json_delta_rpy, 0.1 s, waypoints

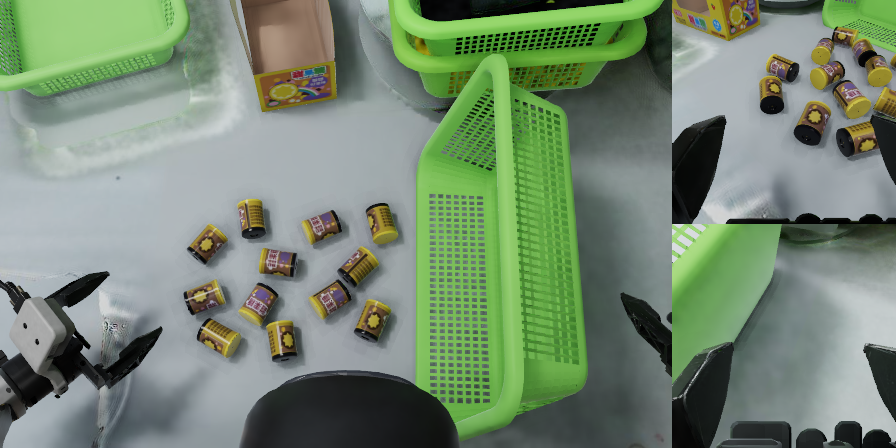R 234 -272 180, 74 33 -59, 38 -92 -4, 75. L 236 251 92, 70 -66 -27, -68 -73 0, 82. Camera 7 3 862, 39 4 -92, 2 -100 -3

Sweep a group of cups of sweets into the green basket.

{"right": {"position": {"x": 9.8, "y": 10.2, "z": 30.0}, "rotation": {"roll": -0.4, "pitch": 0.4, "yaw": -0.9}, "grip": 0.78}, "left": {"position": {"x": -3.0, "y": 0.0, "z": -14.3}, "rotation": {"roll": 0.4, "pitch": 1.1, "yaw": -0.5}}}
